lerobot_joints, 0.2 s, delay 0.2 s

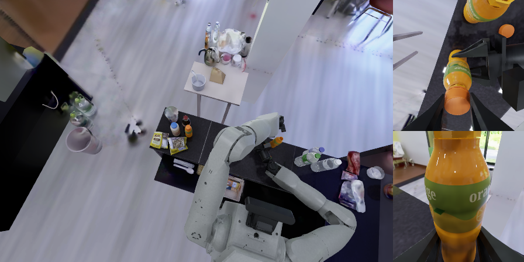R joints -50 -51 83 116 -63 2 -31, 578 -18 56, 82 55 -18, 56 -83 -1, 43. L joints -43 179 30 -92 113 43 32, 582 -18 172, 0 -2 -100, -93 -38 1, 31. Camera 117 264 1340, 29 9 -95, 30 -95 0
{"right_j1.pos": -50.1, "right_j2.pos": -51.4, "right_j3.pos": 82.7, "right_j4.pos": 115.5, "right_j5.pos": -62.8, "right_j6.pos": 2.4, "right_j7.pos": -31.3, "right_grip.pos": 48, "left_j1.pos": -42.7, "left_j2.pos": 179.0, "left_j3.pos": 29.8, "left_j4.pos": -92.5, "left_j5.pos": 112.6, "left_j6.pos": 43.1, "left_j7.pos": 31.7, "left_grip.pos": 35}

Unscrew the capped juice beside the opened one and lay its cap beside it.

{"right_j1.pos": -50.1, "right_j2.pos": -51.3, "right_j3.pos": 82.6, "right_j4.pos": 115.3, "right_j5.pos": -62.9, "right_j6.pos": 2.5, "right_j7.pos": -32.1, "right_grip.pos": 0, "left_j1.pos": -39.4, "left_j2.pos": 182.2, "left_j3.pos": 27.3, "left_j4.pos": -92.2, "left_j5.pos": 113.8, "left_j6.pos": 41.6, "left_j7.pos": 34.4, "left_grip.pos": 0}
